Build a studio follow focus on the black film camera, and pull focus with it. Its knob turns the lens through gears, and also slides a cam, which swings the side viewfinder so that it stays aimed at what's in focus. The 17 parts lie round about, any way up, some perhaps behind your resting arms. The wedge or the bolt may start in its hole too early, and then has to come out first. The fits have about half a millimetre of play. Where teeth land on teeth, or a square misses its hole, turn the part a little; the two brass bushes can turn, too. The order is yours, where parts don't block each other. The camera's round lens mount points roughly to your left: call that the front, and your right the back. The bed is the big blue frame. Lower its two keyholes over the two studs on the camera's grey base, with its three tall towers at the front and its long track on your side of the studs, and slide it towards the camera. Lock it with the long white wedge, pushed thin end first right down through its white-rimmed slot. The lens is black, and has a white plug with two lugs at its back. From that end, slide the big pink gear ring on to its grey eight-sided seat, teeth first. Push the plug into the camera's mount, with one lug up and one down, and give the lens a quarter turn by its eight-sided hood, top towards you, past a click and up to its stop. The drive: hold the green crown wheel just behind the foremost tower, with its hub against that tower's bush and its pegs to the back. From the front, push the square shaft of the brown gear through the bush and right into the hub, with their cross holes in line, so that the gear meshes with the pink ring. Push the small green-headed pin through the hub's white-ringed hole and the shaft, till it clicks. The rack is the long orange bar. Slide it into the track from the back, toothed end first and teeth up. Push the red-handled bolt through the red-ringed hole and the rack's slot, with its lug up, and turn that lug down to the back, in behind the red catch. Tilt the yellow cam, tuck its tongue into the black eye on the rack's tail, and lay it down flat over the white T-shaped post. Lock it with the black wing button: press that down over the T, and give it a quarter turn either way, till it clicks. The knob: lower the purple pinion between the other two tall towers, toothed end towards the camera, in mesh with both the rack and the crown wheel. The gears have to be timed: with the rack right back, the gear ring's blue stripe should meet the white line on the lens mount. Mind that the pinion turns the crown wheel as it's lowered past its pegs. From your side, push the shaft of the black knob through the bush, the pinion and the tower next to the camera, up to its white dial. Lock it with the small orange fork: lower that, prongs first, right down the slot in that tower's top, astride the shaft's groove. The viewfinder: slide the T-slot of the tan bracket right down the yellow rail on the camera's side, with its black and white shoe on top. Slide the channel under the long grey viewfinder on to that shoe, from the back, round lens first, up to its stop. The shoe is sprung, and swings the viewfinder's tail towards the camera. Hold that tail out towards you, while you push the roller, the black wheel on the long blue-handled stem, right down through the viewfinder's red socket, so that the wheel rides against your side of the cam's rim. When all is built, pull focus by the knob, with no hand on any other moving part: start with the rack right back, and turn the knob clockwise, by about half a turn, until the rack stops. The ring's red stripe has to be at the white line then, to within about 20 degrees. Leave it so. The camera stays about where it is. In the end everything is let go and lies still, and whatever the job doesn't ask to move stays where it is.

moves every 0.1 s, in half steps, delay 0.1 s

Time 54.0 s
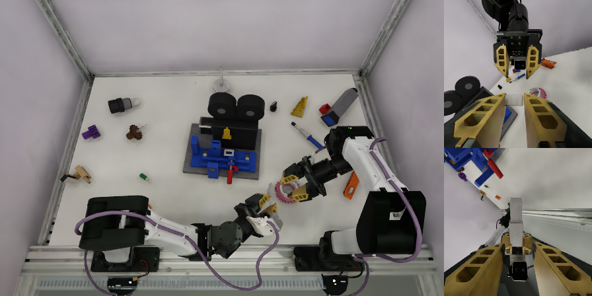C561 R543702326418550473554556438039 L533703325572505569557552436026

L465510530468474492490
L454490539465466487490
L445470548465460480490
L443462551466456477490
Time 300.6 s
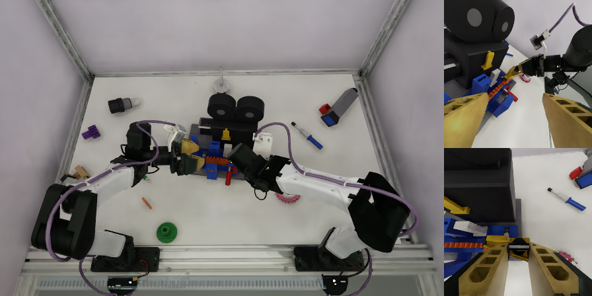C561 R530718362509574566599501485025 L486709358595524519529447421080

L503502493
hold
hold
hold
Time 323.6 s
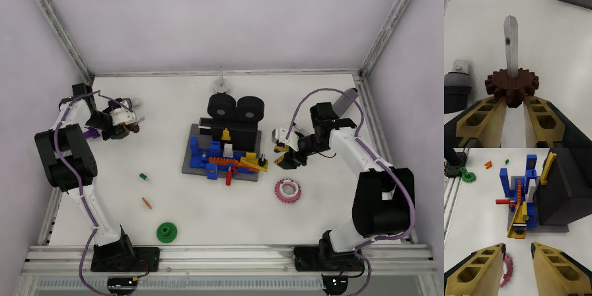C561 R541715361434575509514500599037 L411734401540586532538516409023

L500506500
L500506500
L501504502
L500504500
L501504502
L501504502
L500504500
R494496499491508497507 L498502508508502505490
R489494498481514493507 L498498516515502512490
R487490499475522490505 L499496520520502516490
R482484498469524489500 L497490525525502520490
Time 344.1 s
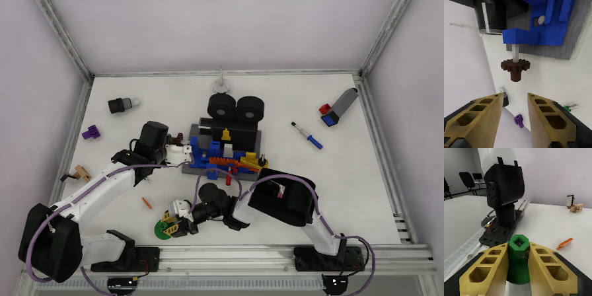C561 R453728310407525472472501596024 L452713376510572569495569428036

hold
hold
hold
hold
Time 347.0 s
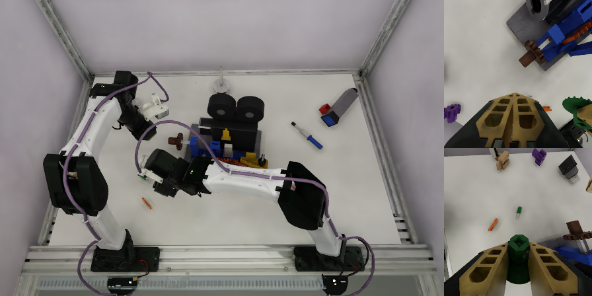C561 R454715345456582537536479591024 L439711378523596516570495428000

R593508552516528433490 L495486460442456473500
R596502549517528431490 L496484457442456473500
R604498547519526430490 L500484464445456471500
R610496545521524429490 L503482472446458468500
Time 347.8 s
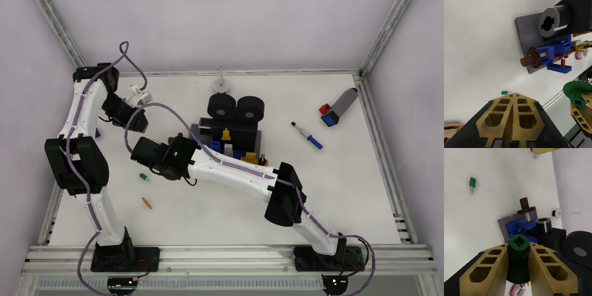C561 R470701357500580560536444575024 L437708377542591500585461464000

R583484529515510442490 L537518480453472461500
R559510543515504445490 L538526482448468457500
R540544550510498446490 L538532482445466455500
R534584552502496444490 L536528482446466457500
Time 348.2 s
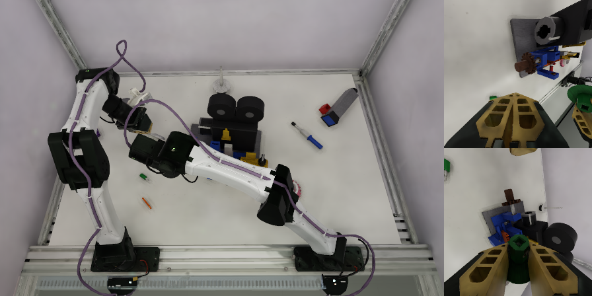C561 R474696361512573567529433568024 L441711377554584495581446478000

R532606553497498447490 L535524480447466458500
R532598546497500454490 L530518483452470462500
R537574535498502463490 L530520488451470461500
R540558529498504468490 L528522491448468460500
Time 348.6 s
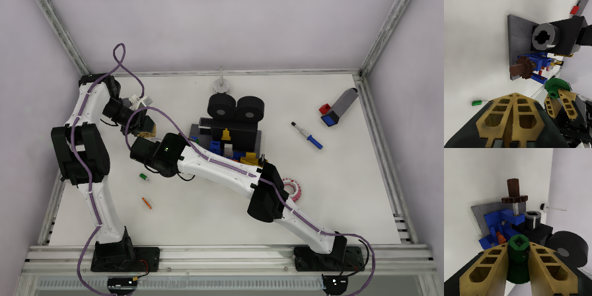C561 R475707367522571567516430570024 L445715377567574491574433497000

R537548521499504472490 L527524494443464456500
R535540518498504475490 L526524495442462454500
R533538514497504478490 L523520499442462454500
R532534513497504478490 L521518503445460455500
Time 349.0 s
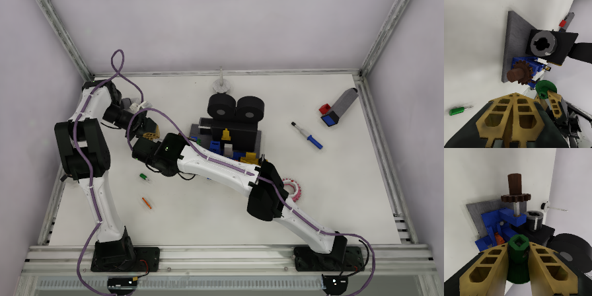C561 R476709368524571567513430570024 L449718377578562489562424518000

R532532513499506479490 L519516507445460455500
R532530513499506479490 L515516509445460455500
R528528510499504479490 L511516514445460455500
R524522504497504485490 L510518515445460455500
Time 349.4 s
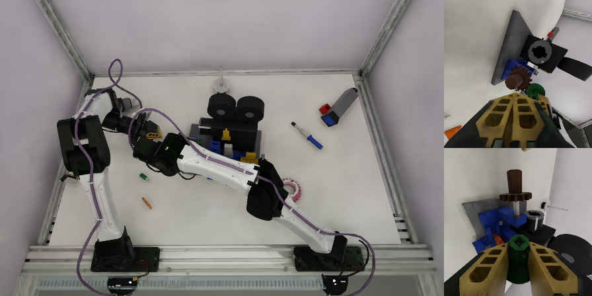C561 R477711370527570567512429569024 L452721378588547493546421540000

R516510499498502489490 L507510510453470464500
R509496496 L504510509457472466500
R505494497 L503508508458474468500
R501496497 L500510507456474469500
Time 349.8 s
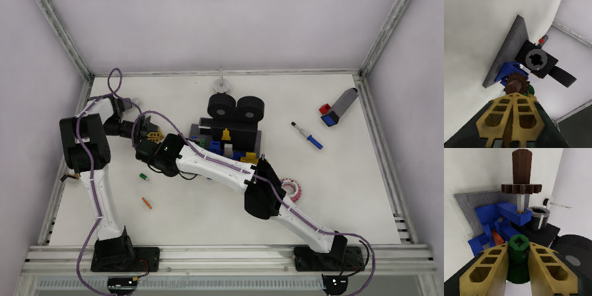C561 R480714370532568566508429570024 L453722380594535498531422554000

R497496499 L501512504461478473500
R494496499 L498514501463480476500
R496496501 L499514498464482478500
R496498501 L496516498466484481500
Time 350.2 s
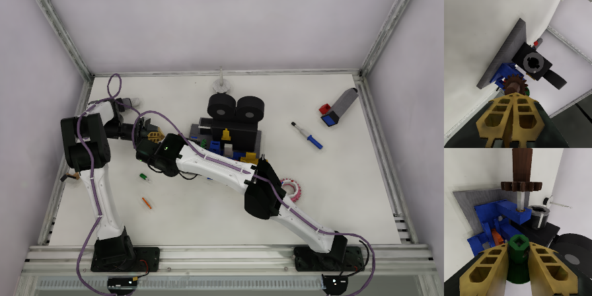C561 R480713370532568566507429570024 L453723381596529501522425562000

L496514498467488483500
L498510497471488485500
L499506498474490486500
L499502498474490486500
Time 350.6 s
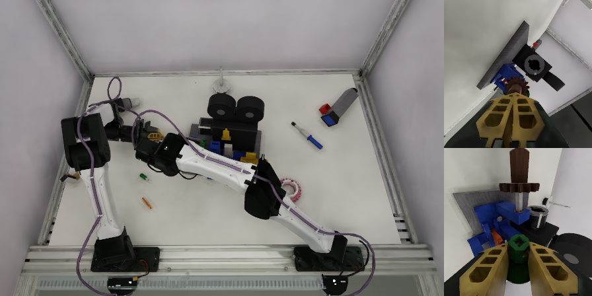C561 R480713370532568566508429570024 L453724381596527502520427565000

L499502498476490485500
L499502498476490485500
L499500496478492488500
L501494494480494491500
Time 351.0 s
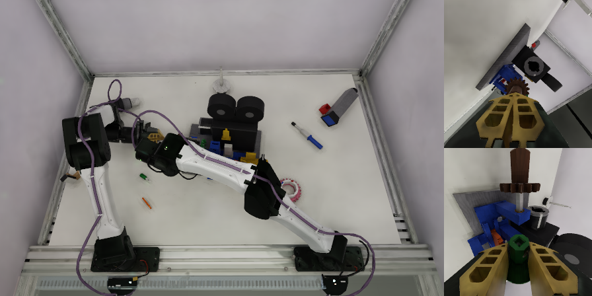C561 R480713370532568566508429570024 L453726382597524503515428568000

L503488493487498494500
L503492493488498496500
L501496494492500498500
hold
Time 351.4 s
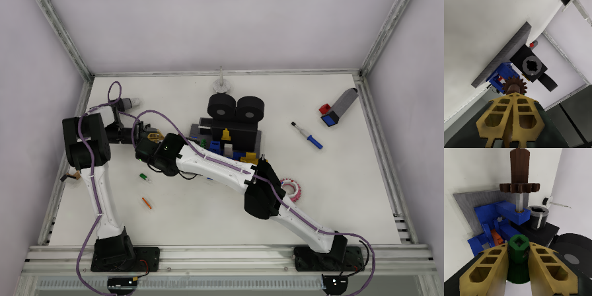C561 R480713370532568566508429570024 L453724381598521504512432572000

hold
hold
hold
hold
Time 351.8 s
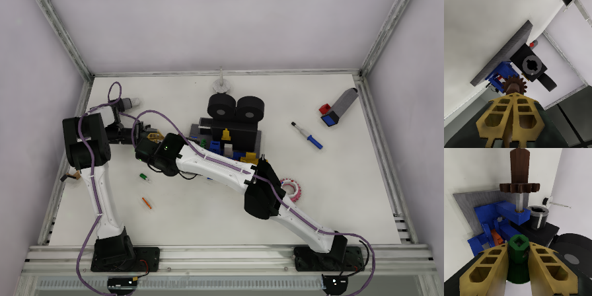C561 R480713370532568566508429570024 L453724381598521504511433574000

R498502504
R495504508501498502490
R498508508
R500512512
R503514515
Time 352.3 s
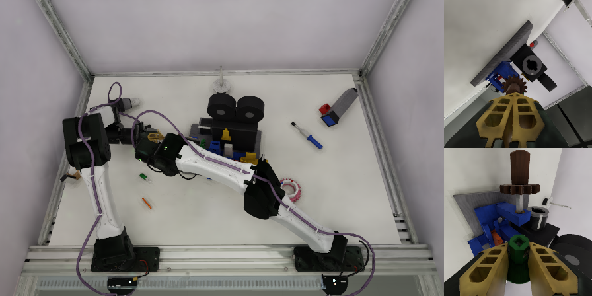C561 R480714370532568566508429570024 L453724381598521504511434574000

R505508518
R505504518502500503490
R504502517
R504494514
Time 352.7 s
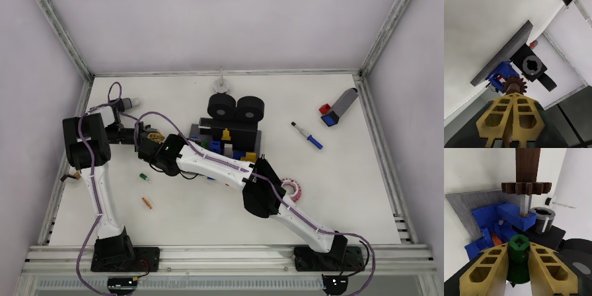C561 R481718372533568565508429570024 L453724381598521504511434574000

R507494510
R509490506501496502490
R509478506
R504468507503498505490
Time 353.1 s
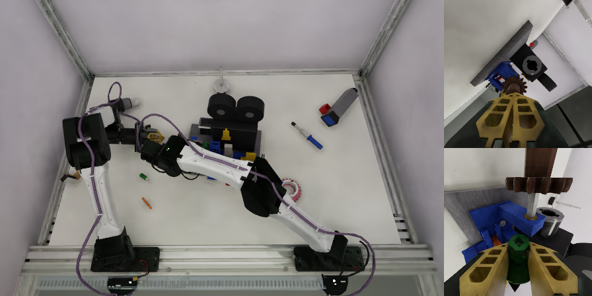C561 R482722373535568564507430571024 L453724381598521504511434574000

R502460506503498508490
R499454506504498509490
R499454506504498509490
R499454506504498509490
R498454504504498509490
R498456504504498509490
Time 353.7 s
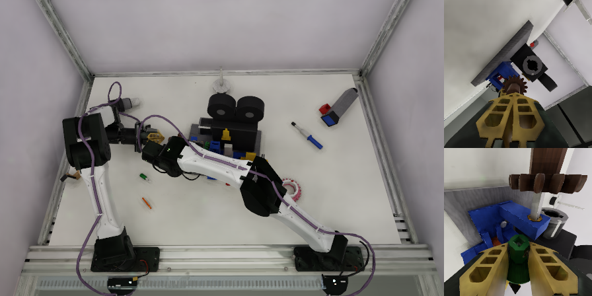C561 R483723374535568564506430571024 L453724381598521504512433574000

R498462504503498508490
R497478502
hold
R497510499
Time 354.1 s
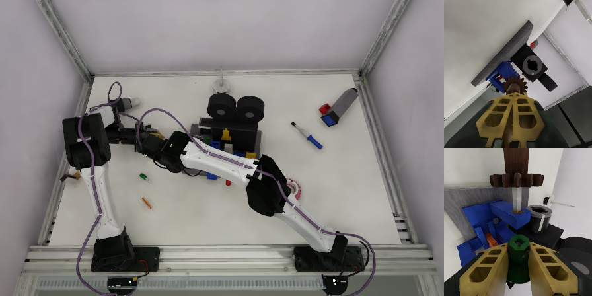C561 R483716374532568566509429570024 L453724381598521504512433574000

R497512499
R499512498
R499512498
R499512498
R499510498
R499510498
R500510500
R500510500
R498510501
R498510504
R499512506
R498514508
R499518510
R500520512
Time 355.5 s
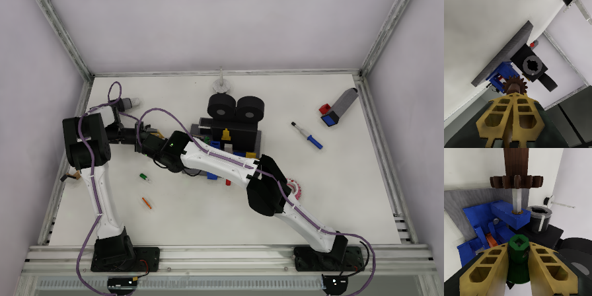C561 R482716374532569566509429570024 L453724381598521504512433573000

R501522509
R503524508
R502524503
R504524502
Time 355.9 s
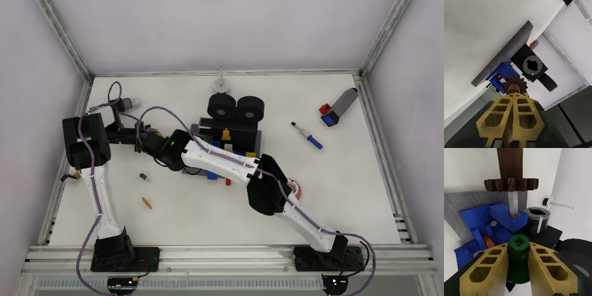C561 R482716376531568566510429569024 L453724381598521504512433573000

R506524501498500494490
R507524500498500494490
R507524500498500494490
R507518500498500494490
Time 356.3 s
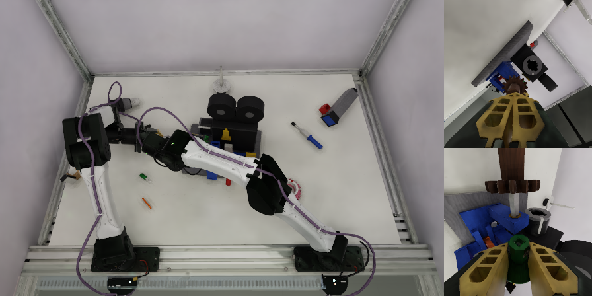C561 R482717376531568566510428569024 L453724381598521504512433573000

R504516499
R503516498
R503516498
R503514498
R503514498
R503514498
R503514498
R503514498
R502514499
R502514499
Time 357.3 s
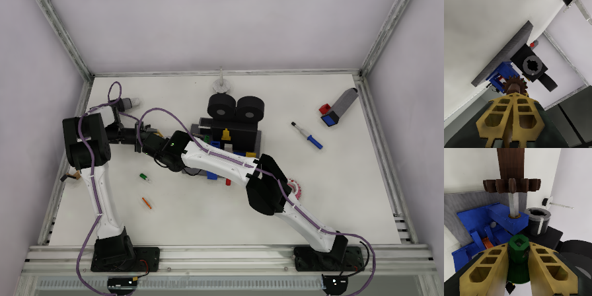C561 R482717376531567567509428568024 L453724381598521504512433573000

R501510497
R496484498
R496460501506500506490
R497458502506500506490
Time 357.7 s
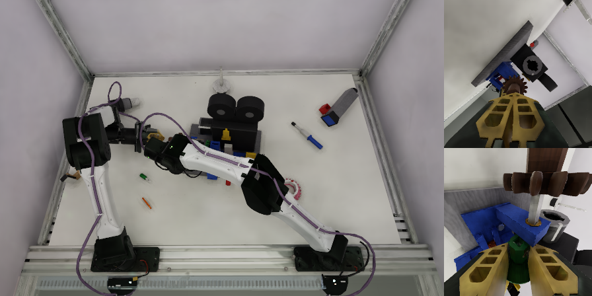C561 R483724376534569564507430572024 L453724381598521504512433573000

R500500500500500500490
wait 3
R494496502503500505490
R489494502504500509490
R488490500505500511490
R490486499507500515490
R495484496506500513490
R497480495505500511490
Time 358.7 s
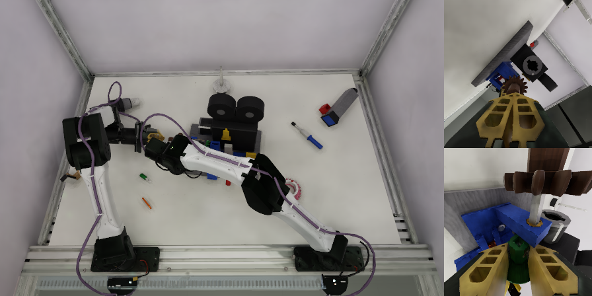C561 R483725376533569564508430571024 L453724381598521504512433573000

R496478498504500509490
R497476499504500509490
R497476499503500508490
R497476499503500508490
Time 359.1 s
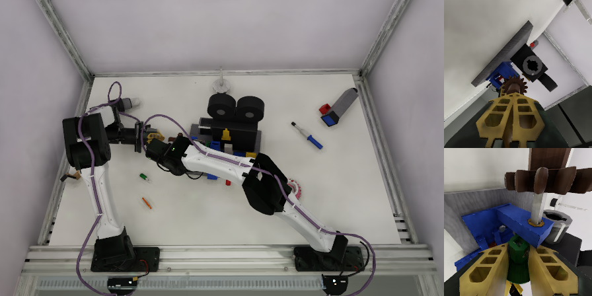C561 R483725376532569565509430571024 L453724381598521504512433573000

R496476498503500508490
R496476498503500508490
R497476499503500508490
R497478499504500507490
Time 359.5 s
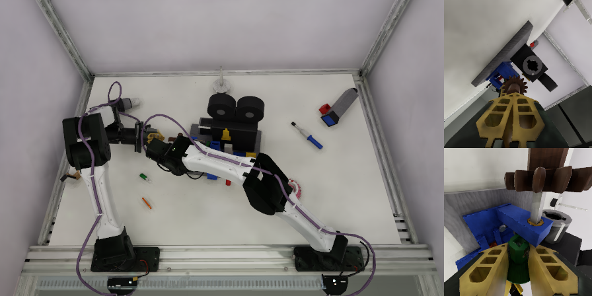C561 R483725375531569565509430571024 L453724381598521504512433573000

R498486501
R498494501
hold
hold
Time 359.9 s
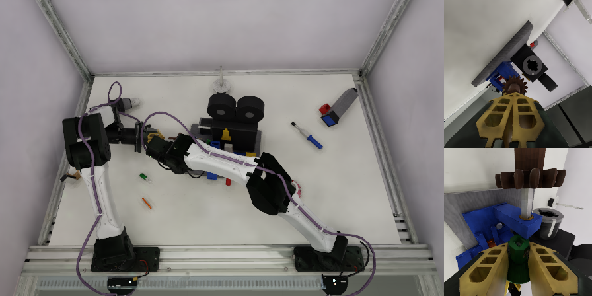C561 R483722375530570565511430570024 L453724381598521504512433573000

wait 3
R500502500501502497490
hold
R498502501
R495502503502502496490
R494504502
R496512501
R498528497496500493490
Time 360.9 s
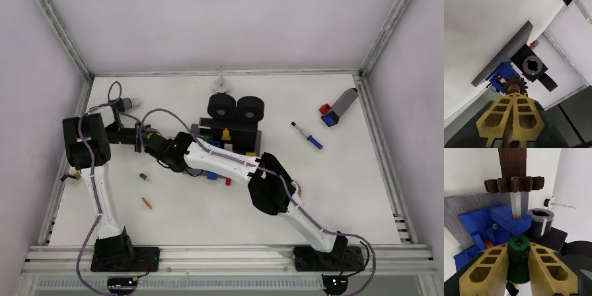C561 R482718376529568567513428568024 L453724381598521504512433573000

R498532497496500493490
R498534497496498493490
R497534499495498492490
R499536503495498492490
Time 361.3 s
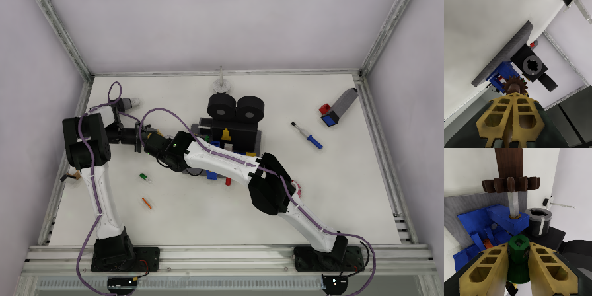C561 R482718376529568567513428568024 L453724381598521504512433573000

R499532506496498493490
R500524507497498495490
R500520512497498495490
R502522513497498495490
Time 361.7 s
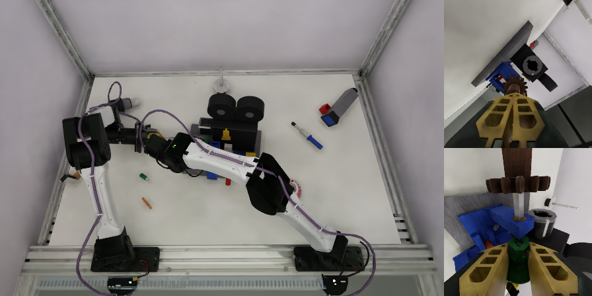C561 R482720376530568567512428568024 L453724381598521504512433573000

R502522513497500495490
R500522512497500495490
R499520510
R500520507
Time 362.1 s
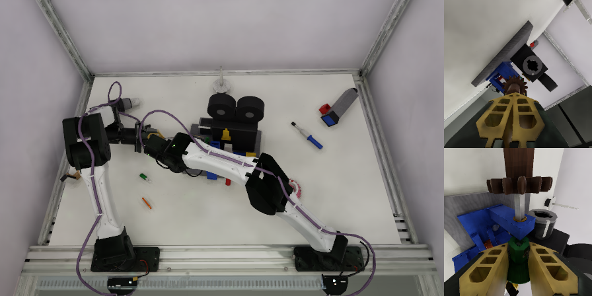C561 R482720377530568567511428569024 L453724381598521504512433573000

R500518507
R501518509
R500518507
R499514506
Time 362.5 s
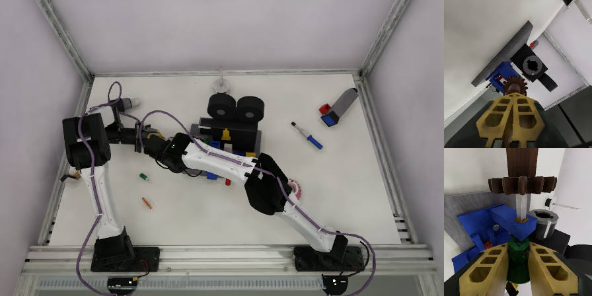C561 R482721377531568567510428569024 L453724381598521504512433573000

R499514506
R499514506
R498514504
hold
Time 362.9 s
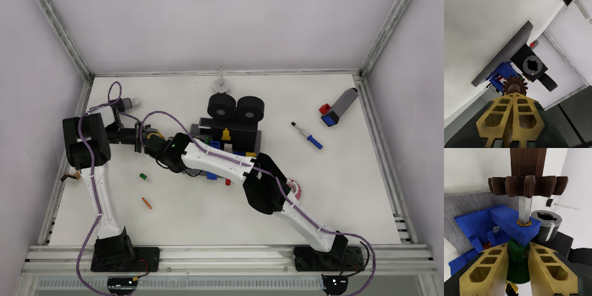C561 R483723378532568566509428569024 L453724381598521504512433573000

R496490493
R496490493
R497490495
R498490497
R498490497
R498490497
R499492498
R499492498
R499492498
R498492501
R499492503
R499494506
R498496508
R498496511
R497498514
R497498514
R498498516
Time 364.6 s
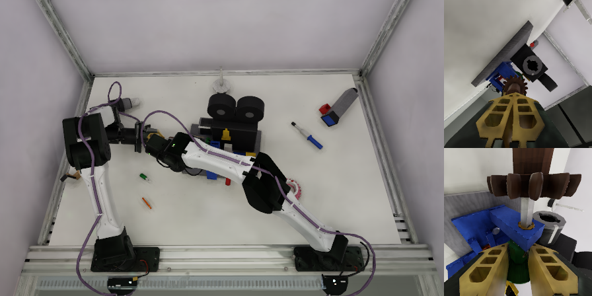C561 R483724378532569565509429570024 L453724381598521504512433573000

R497498514
R496498512
R495496510
R497496509
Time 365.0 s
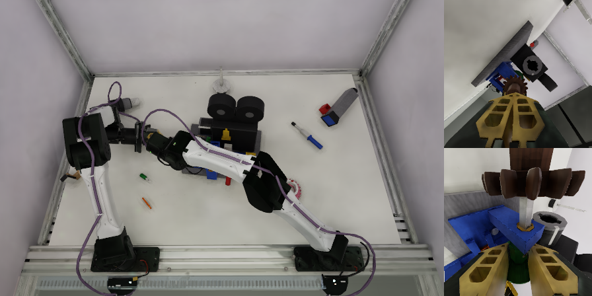C561 R483724379532569564509430571024 L453724381598521504512433573000

R497496509
R495498508
R496498505
R498498504
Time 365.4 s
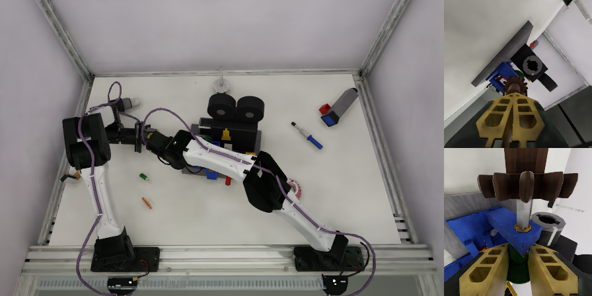C561 R483724380531569565509430571024 L453724381598521504512433573000

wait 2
L502502503
R501500504 L506504506503498501500
R502502506 L510504505
R502502506 L517504501
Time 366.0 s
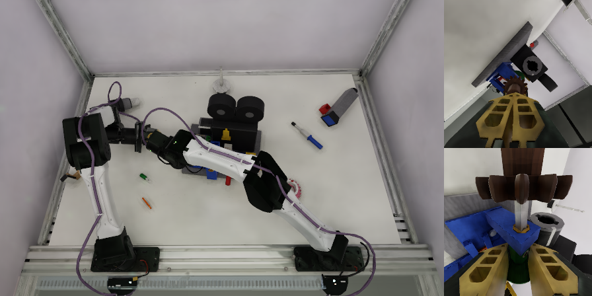C561 R483724380531569565510430570024 L453725382598522504512432573000

R501502504 L517500496
R501504504 L519492492
R502504503 L523482492
R501504502 L522480490
